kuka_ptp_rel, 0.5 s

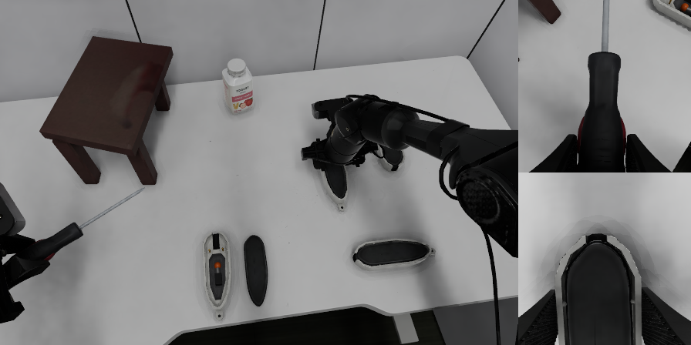R joints 19 126 -83 -8 39 25, 443 -169 24, 26 0 -97, 1 -100 0, 50. L joints 25 65 -47 -27 67 93, 232 315 196, 34 -30 -89, -83 -55 -13, 32. Camera 29 29 693, 52 -6 -86, -11 -99 0

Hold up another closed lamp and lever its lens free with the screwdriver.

R: PTP_REL {A1 0.48, A2 -7.46, A3 1.17, A4 5.55, A5 7.94, A6 -17.60}
R: GRIP(35.6)
L: GRIP(18.0)
